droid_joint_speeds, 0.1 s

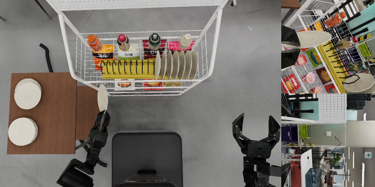R joints 85 -25 -43 -152 -48 -15 -10, 319 -410 365, 100 -10 -1, -10 -100 0, 94. L joints 54 35 -5 -155 5 41 15, 314 204 127, 84 -12 -53, -32 -89 -31, 4. Camera 313 -10 1097, 10 3 -99, -1 -100 -4

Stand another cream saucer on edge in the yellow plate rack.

[0.00, 0.00, 0.00, 0.00, 0.00, 0.00, 0.00, 0.00, -0.85, -0.18, -0.87, 0.13, 0.68, -0.04, 0.42, 1.00]
